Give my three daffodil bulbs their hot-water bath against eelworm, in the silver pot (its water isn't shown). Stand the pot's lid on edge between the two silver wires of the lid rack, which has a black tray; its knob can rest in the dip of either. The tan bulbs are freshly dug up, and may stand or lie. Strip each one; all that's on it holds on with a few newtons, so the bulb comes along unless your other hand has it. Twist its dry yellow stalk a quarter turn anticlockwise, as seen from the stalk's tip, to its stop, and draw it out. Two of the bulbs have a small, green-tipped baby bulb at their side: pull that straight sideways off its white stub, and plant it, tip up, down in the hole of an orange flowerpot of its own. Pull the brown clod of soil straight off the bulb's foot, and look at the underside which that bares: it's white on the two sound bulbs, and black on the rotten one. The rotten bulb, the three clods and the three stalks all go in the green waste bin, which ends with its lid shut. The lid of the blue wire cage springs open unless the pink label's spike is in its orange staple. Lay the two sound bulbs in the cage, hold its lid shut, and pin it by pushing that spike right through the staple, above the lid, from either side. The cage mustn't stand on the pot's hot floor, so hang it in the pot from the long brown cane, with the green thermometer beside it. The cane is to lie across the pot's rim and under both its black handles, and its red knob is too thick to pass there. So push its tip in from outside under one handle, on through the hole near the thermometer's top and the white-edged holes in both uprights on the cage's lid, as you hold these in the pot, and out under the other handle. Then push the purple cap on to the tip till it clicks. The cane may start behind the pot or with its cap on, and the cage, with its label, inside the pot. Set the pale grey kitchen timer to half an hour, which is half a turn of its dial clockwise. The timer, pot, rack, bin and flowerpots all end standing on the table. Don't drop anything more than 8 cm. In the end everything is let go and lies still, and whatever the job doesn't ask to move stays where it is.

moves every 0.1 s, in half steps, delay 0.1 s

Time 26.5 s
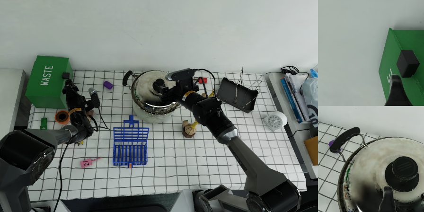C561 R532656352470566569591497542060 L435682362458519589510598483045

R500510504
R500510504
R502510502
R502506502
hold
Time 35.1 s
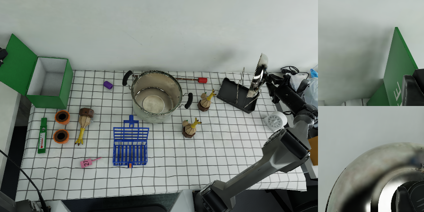C561 R651669380482537591525591468036 L380661375528537589592462487034

R490476495506494503490 L504484504506502499510
R492482497504496502490 L504486504504502498500
R492484499 L504488502
R494490501 L502492502
R496492502 L497494490
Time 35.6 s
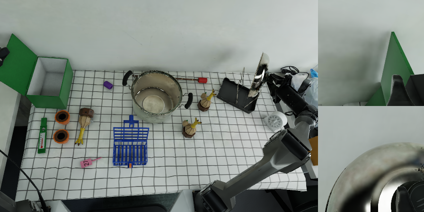C561 R650667379480534592525592471036 L380659375529535589591462485043

R498494502 L494492477
L489490465
L489486461
L493484463
L497486468
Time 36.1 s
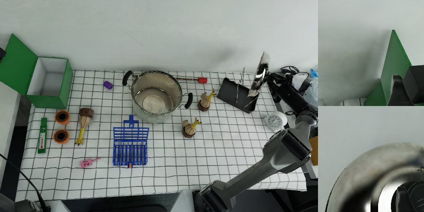C561 R650666380480534592524593471036 L378658371529534589590460486043

L500492474
L502494476
L502496478
L500494478
L500494476499502506500
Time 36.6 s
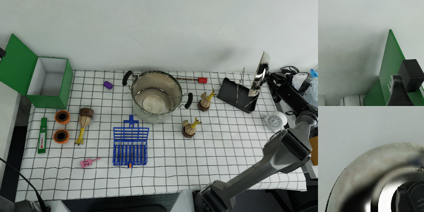C561 R650666380480534592524593471036 L377656367529533590590459486043

L502496480499502506500
L503500484497502506500
L505500490
L505502492
L505500492
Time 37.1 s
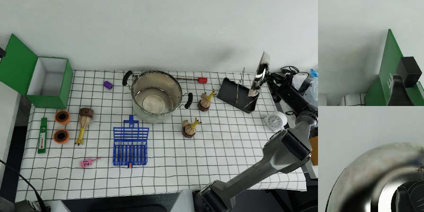C561 R650666380480534592524593471036 L376656365529533590590460485043

L505500492
L505500494
L502502496
hold
hold
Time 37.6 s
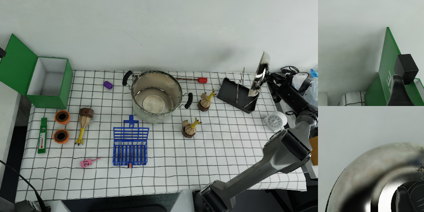C561 R650666380480534592524593471036 L377656364529534589591461485043

hold
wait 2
R500518500 L518488500494500503540
R500534502 L536476499487500509540
R500552502 L556468497479500514526
R502570502 L572464500474498518507
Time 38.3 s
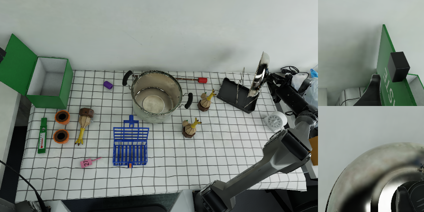C561 R650667379480533592526593472036 L381653363528541587592464487083

R504568502 L560470501478498516500
R504568502 L562484501477498514500
R506564503 L568498502473498514500
R506556503 L558502503477496512500
R504552502 L562512501477498510500
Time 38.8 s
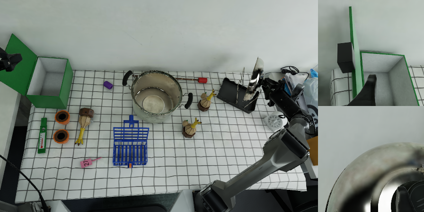C561 R650676380479533592526593472036 L395650361526558577595471490083

R504548500 L564520498477500510500
R502544500 L564522498477500510500
R502542500 L567528496477502510500
R502540500 L567532494477502510500
R502538500 L567536490477502508500
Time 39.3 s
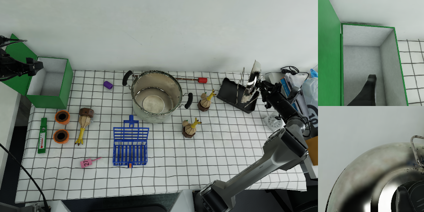C561 R650681380480533592526593472036 L409656358523574563597476492083

R500536500 L568542484475504508500
R500532500 L568546480475504508500
R500530498 L568552478475504508500
R500528498 L566556478475504508500
R500528498 L564558476475504510500
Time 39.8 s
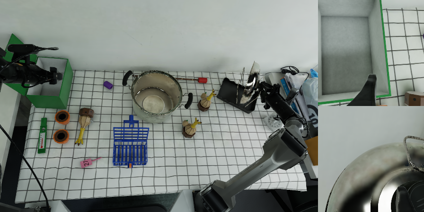C561 R650683380480533592526593473036 L423665354521585548598480493083

R500528498 L562560475473504510500
R500526498 L561566473473504512500
R500526498 L559572473473504512500
R500526498 L559572471473504514500
R498524498496502502515 L557574471473504514500
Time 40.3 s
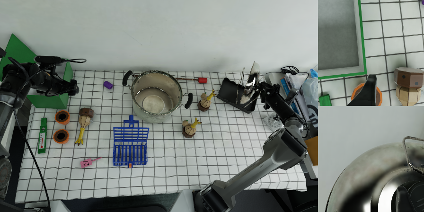C561 R650684380480533592526593473036 L436675347515594532599487492083

R498518498498500502515 L557574471473504516500
R498512500498500500512 L553572473474504518500
R498508500 L546566474478502518500
R498506500 L540558475482502519500
R500506498 L525540486489500511500
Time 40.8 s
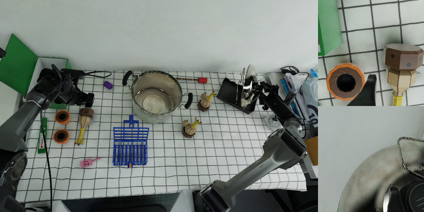C561 R650686380480533592525593472050 L447688340504599514599497490083

R502504498 L514526495493500505500
R507506495 L506516501
R513506489498500502500 L504512502
R522500482 L502510502
R528492474 L504510502
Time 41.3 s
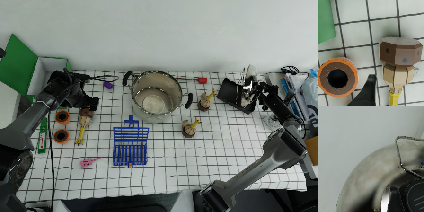C561 R650687379480534592524593471050 L449690339502599511599499490083

R524486478 L502508502
R518486476 L502504502
R512486475 L504502502
R510484475 L504500502
R508482475 L502500502
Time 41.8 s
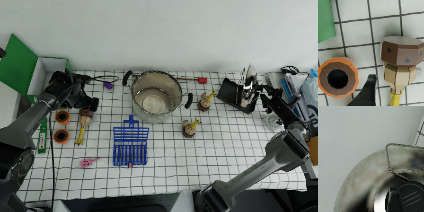C561 R654686376480534592524593471050 L448691339501599510600500490083

R506482478 L502498504
R504480480
R504478480
R502478478
R502478480
